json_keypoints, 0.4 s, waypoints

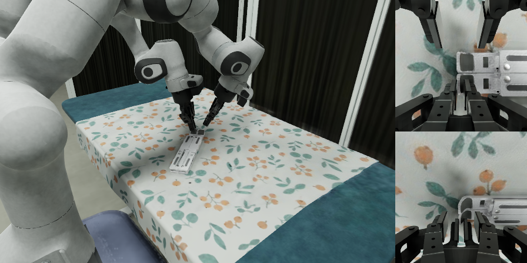R 593 14 67, -32 34 -88, -74 -67 0, 34. L 549 62 34, 19 -20 -96, -74 -68 0, 8. Camera 16 -750 528, 50 73 -47, 82 -57 0
{"right": {"points": [630.9, -26.7, 173.1, 612.8, 32.4, 66.8, 573.1, -3.6, 67.0]}, "left": {"points": [527.1, 86.1, 149.3, 539.0, 52.3, 33.9, 559.9, 71.5, 34.0]}}

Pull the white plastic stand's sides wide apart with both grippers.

{"right": {"points": [620.6, -17.2, 145.7, 601.6, 42.2, 39.7, 562.3, 5.8, 39.9]}, "left": {"points": [527.1, 86.1, 149.3, 542.0, 55.1, 33.9, 556.8, 68.6, 33.9]}}
